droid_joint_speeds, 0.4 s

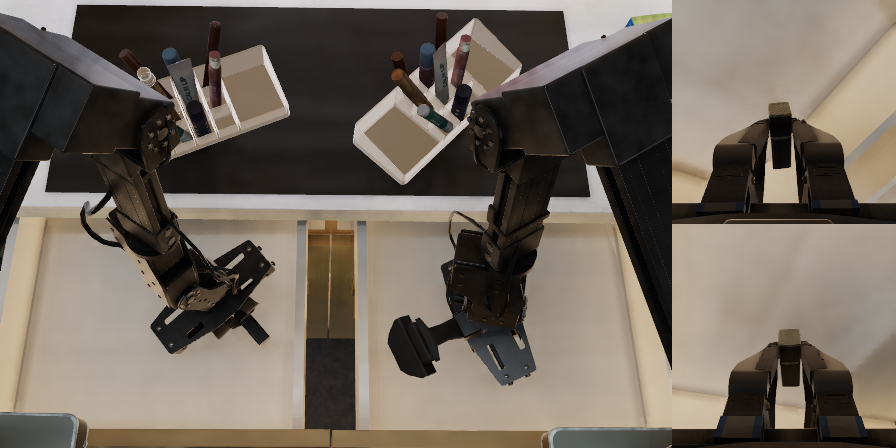R joints 32 57 43 44 -18 -126, 232 -209 -80, 15 -16 -98, 90 43 7, 16. L joints -34 55 37 11 -18 -84, 241 100 -82, 14 -19 -97, 64 -74 23, 18. Camera -13 -8 810, 39 -1 -92, 1 -100 2

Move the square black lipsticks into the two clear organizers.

[-0.47, -0.50, 0.30, -1.42, -0.07, 1.40, 0.96, -0.15, -0.33, 0.21, -1.22, -0.21, 1.26, 0.92]
